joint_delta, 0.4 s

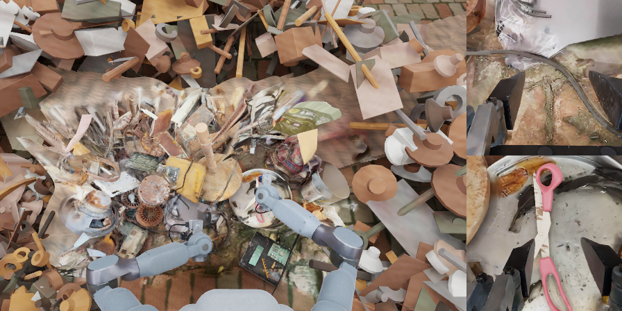R joints -8 63 -52 69 112 -24 52, 617 -138 154, 42 -4 -91, -10 -99 -1, 45. L joints 25 -48 56 -97 -103 15 -76, 410 234 115, 36 32 -88, 9 -95 -31, 59. Camera 74 5 1551, 47 1 -88, 0 -100 0

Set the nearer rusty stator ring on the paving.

R500500500500500500500501 L488523480538485492494501
